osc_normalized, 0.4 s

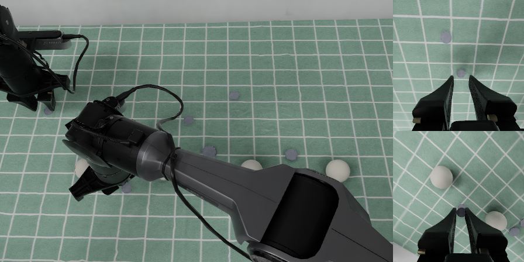R 263 146 45, 11 8 -99, 62 -78 1, 18. L 424 313 33, 1 1 -100, 0 -100 -1, 28. Camera 10 -13 689, 47 4 -88, 0 -100 -4

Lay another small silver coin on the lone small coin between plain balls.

[-0.019, -0.024, -0.116, 0.000, 0.000, 0.000, 0.79, 0.003, 0.000, -0.077, 0.000, 0.004, 0.000, 0.45]
